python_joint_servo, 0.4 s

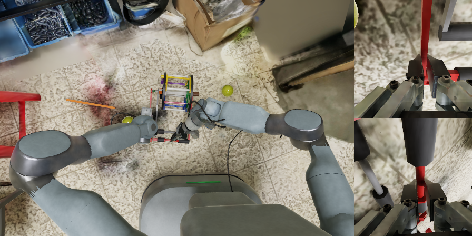R joints -10 82 -86 59 -112 24 39, 224 138 65, -49 53 -69, -80 6 60, 10. L joints -5 -41 99 -96 -131 20 -36, 259 256 66, -11 -1 -99, -7 -100 2, 7. Camera 293 200 1105, 5 -9 -100, -1 -100 9
right.servo_j([-0.170, 1.425, -1.498, 1.033, -1.954, 0.421, 0.673])
right.gripper.move(0.010)
left.servo_j([-0.094, -0.712, 1.735, -1.682, -2.289, 0.356, -0.630])
left.gripper.move(0.007)

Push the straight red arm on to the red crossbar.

right.gripper.move(0.000)
left.servo_j([-0.091, -0.721, 1.732, -1.685, -2.296, 0.349, -0.637])
left.gripper.move(0.000)
